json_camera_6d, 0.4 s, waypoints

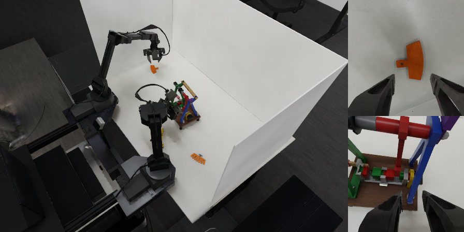R 21 -29 1338, 68 8 73, 56 58 -59, 26. L -140 -393 1696, -3 62 79, -99 11 -12, 48. Camera 1231, 0 -58 -81
{"right": {"position": [0.021, -0.029, 1.338], "rotation": [0.470, -0.809, -0.354, 0.562, 0.583, -0.587], "gripper": 0.026}, "left": {"position": [-0.140, -0.393, 1.696], "rotation": [0.158, 0.779, -0.607, -0.987, 0.109, -0.117], "gripper": 0.048}}

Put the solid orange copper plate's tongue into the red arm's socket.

{"right": {"position": [0.030, -0.077, 1.328], "rotation": [0.440, -0.701, -0.561, 0.500, 0.710, -0.496], "gripper": 0.026}, "left": {"position": [-0.163, -0.404, 1.736], "rotation": [0.200, 0.797, -0.569, -0.980, 0.159, -0.122], "gripper": 0.049}}
